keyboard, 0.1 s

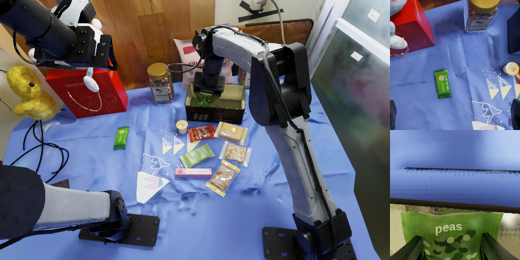R 12 492 521, -16 98 11, 98 17 -12, 46. L -245 241 377, 4 86 50, 99 1 -10, 98. Camera 542, -4 79 61, 100 5 0

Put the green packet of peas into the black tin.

R> x45
